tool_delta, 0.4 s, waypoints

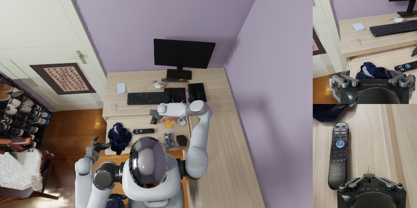R -72 1464 582, -38 93 -1, 1 1 100, 1. L -401 1257 388, 15 59 79, 98 2 -20, 102. Camera 1473, -1 88 47, 100 1 0

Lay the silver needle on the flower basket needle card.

R499499470500500500499
